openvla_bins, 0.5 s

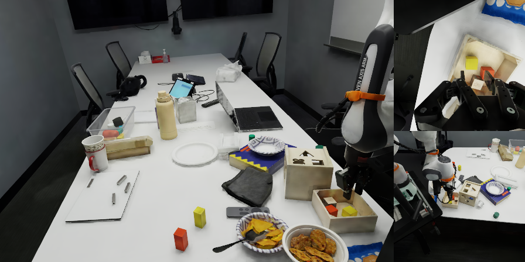R 461 184 785, 9 90 42, -93 22 -28, 43. Camera 625, -8 -90 -42

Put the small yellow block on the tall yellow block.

128 128 128 128 128 128 127
